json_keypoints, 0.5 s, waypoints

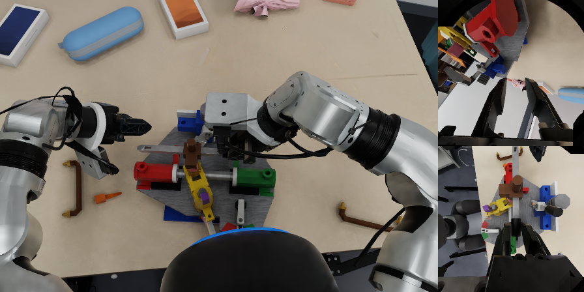R 295 -28 180, 7 49 -87, 99 -17 -1, 17. L 382 124 145, 31 -63 -71, 57 72 -39, 32. Camera 37 23 696, 46 -5 -89, -11 -99 0
{"right": {"points": [286.3, -86.9, 283.7, 277.1, -24.7, 179.8, 313.4, -30.9, 179.4]}, "left": {"points": [344.2, 200.6, 229.5, 396.3, 143.0, 134.5, 366.7, 105.8, 154.9]}}

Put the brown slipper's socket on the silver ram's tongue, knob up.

{"right": {"points": [286.4, -86.8, 283.8, 285.4, -26.3, 179.7, 305.1, -29.6, 179.5]}, "left": {"points": [344.5, 163.7, 282.1, 377.4, 93.3, 187.1, 328.9, 78.4, 195.2]}}
